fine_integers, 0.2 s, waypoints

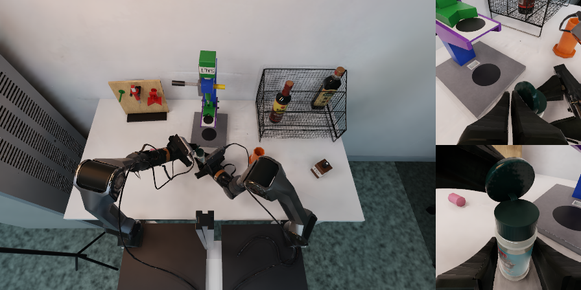R 302 57 44, 72 59 -36, 63 -78 -2, 38. L 321 81 107, 50 -70 -51, -83 -56 -4, 0. Camera -110 0 965, 46 -2 -89, 0 -100 2
30199,5652,4436,-21897,-7572,-14861,3783,32114,8124,10658,21130,-11532,12324,0

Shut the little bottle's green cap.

29990,6198,4399,-21765,-8156,-14811,2124,31265,8142,10934,20392,-11911,11831,0
